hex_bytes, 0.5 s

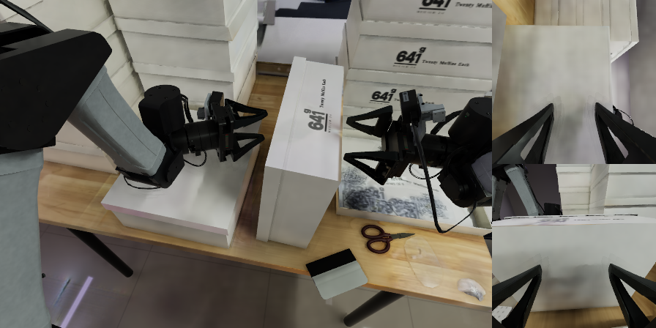R 192 355 353, -96 1 27, 27 1 96, 98. L 15 358 394, 95 8 30, 8 -100 2, 61. Camera 553, -2 77 64, 100 3 0

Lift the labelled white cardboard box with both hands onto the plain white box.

8098048048027FB7F40008058058017EC80980B64C
